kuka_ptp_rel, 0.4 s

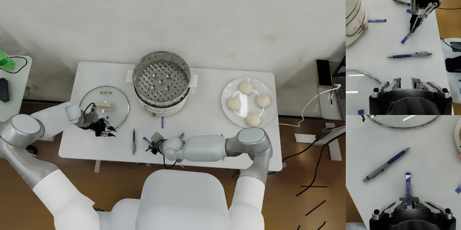R joints 9 72 -88 93 95 -22 29, 401 110 12, 28 41 -87, 83 -56 0, 10. L joints -45 -43 134 -79 -59 -22 38, 427 307 79, 1 -50 -87, -100 -1 0, 25. Camera 59 -9 1381, 35 1 -93, 7 -100 1

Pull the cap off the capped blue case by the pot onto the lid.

R: PTP_REL {A1 7.15, A2 -2.65, A3 -1.39, A4 2.00, A5 -5.09, A6 -4.70, A7 -12.43}
R: GRIP(0.0)
L: PTP_REL {A1 0.61, A2 -3.73, A3 -2.10, A4 -4.75, A5 -1.65, A6 5.09, A7 -4.70}
L: GRIP(26.7)
